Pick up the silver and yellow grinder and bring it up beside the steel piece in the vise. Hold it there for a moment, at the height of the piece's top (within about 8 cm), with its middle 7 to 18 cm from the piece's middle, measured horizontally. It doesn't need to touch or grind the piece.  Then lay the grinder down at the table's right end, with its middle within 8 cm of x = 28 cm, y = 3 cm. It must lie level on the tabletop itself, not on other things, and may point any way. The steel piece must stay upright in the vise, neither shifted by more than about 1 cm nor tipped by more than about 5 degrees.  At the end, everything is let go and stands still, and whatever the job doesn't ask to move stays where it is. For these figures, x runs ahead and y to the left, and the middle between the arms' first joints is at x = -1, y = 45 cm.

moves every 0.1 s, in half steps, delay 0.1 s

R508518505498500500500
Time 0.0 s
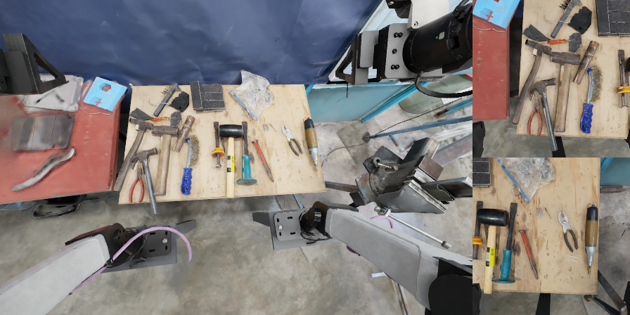C573 R563565311495589545599501510090 L423564299498589547600497510089

R519536509494500500500
R535572518490502499495
R544594527488500499495
R552618537486498499493
R559628544486498499500
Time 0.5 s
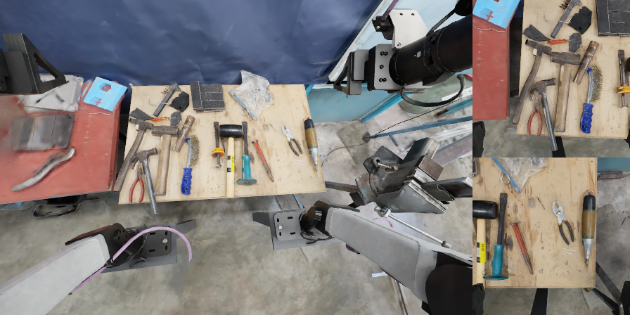C573 R569577312497593537600501507084 L423564299498589547600497510089

R561634548486496499493
R559636550488496499495
R559636548490496499493
R559638546490496497500
R559640544490496497494
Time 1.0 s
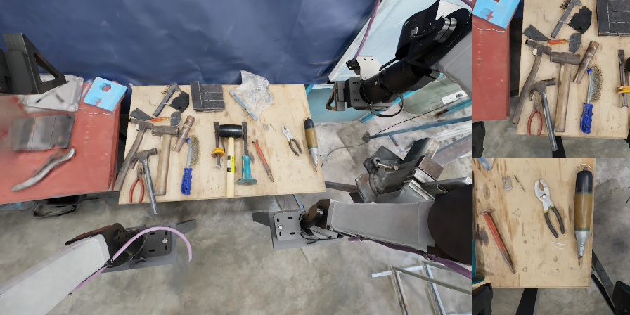C573 R581606318496597522600502505074 L423564299498589547600497510089

R559642542488498495500
R556646536488498495493
R554648533486500495495
R550650527486500493495
R548650527484500493500
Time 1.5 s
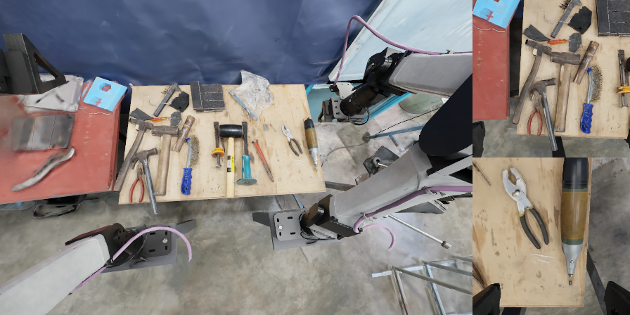C573 R590637324497599509600503504064 L423564299498589547600497510089

R542632527488500493500
R536616526490500493500
R527590518494500494500
R519574509494500496500
R512550503
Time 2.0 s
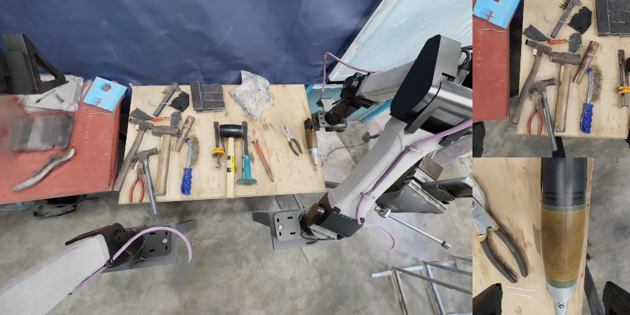C573 R596663328499600501600501504063 L423564299498589547600497510089

R508536499
R506520498
R506512498
R504508494
R503508492
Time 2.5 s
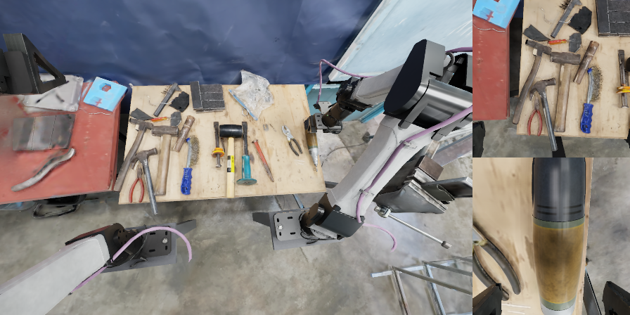C573 R597668329500600502600500504063 L423564299498589547600497510089

R501510490
R501510488494500502500
R501508488494500502500
R499504488
R497500492
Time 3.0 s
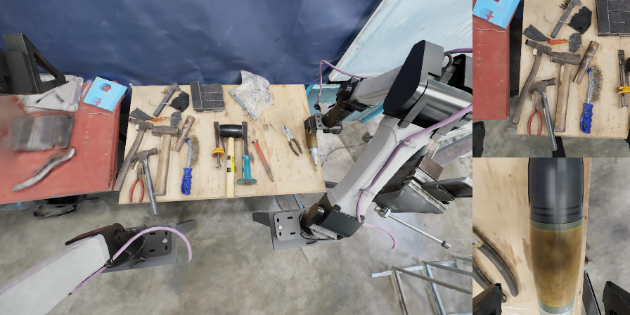C573 R597669329500600501600500503063 L423564299498589547600497510089

R498500496
hold
hold
hold
R502514500
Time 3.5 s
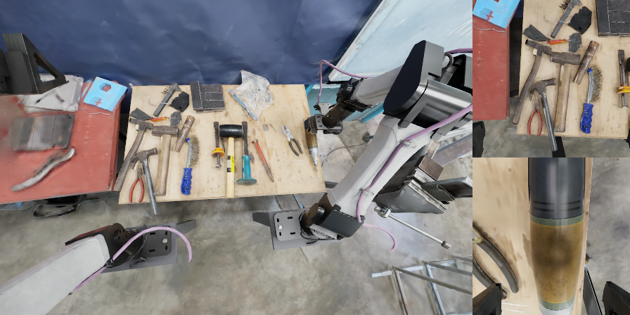C573 R597669328500600499600500504063 L423564299498589547600497510089

R506526502
R508544503500498500500
R512556505
R511552509
R509544511506498498500
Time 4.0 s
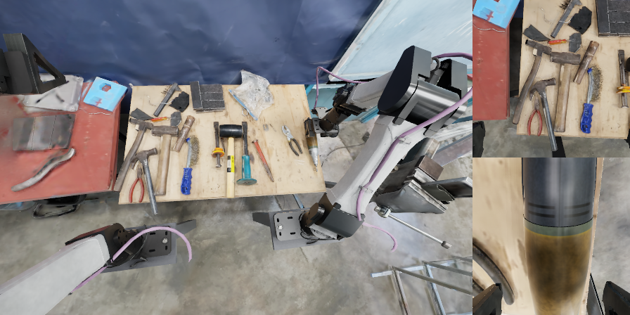C573 R597676327498600496600502504063 L423564299498589547600497510089

R509530515508498495500
R509522517508500495500
R509514515508500497500
R507510514506500498500
R505504510
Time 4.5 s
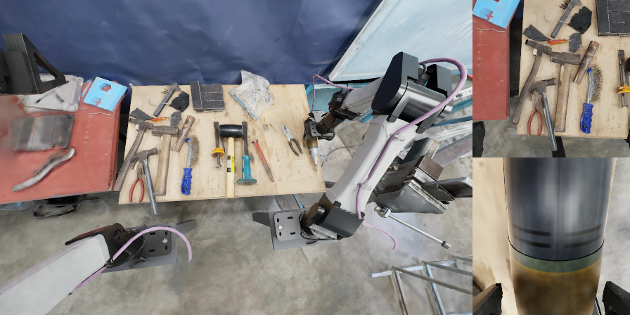C573 R598682327499600497600501505063 L423564299498589547600497510089

R505502510
R505502508
R505502508
R502502506
R502500506
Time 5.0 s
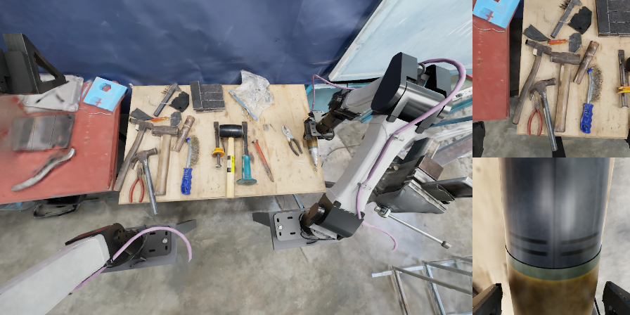C573 R598683328499600498600501505063 L423564299498589547600497510089

R502500504
hold
hold
hold
hold
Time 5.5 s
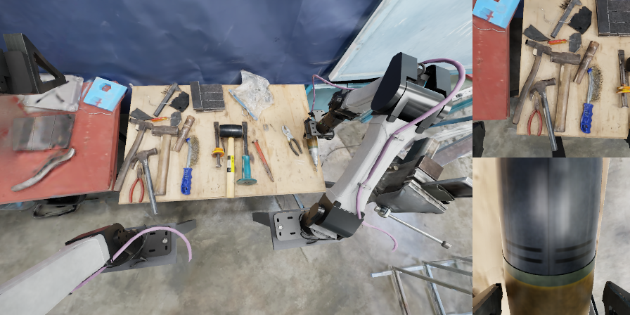C573 R599683329500600499600500505063 L423564299498589547600497510089

R500500498500500500460
R500500498500500500460
R502500498500500500460
R500500498500500500460
R500500498500500500460
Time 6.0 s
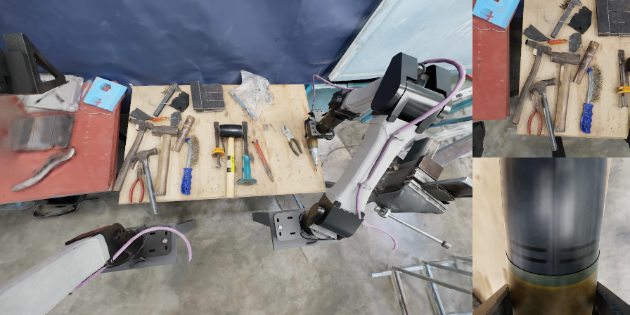C573 R598683329499600499600501505047 L423564299498589547600497510089

R500490498
R500480498
R500454498
R500428496
R502384494
R506342502
R515304513508498495490
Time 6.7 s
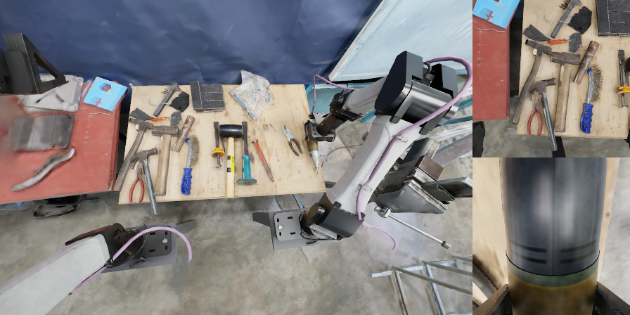C573 R597676324497600495600503505047 L423564299498589547600497510089

R519290513510496495490
R516290493506496498490
R508300469
R507304453496496502490
R509302451
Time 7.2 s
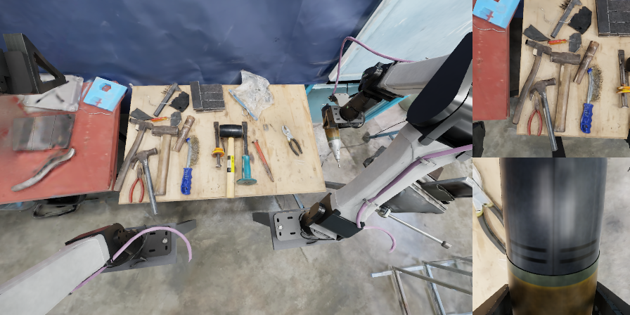C573 R601646324500600499600501505047 L423564299498589547600497510089

R513298447502494500490
R514296441504494498490
R515302425502492498490
R514310413500492500490
R512334403500492500490
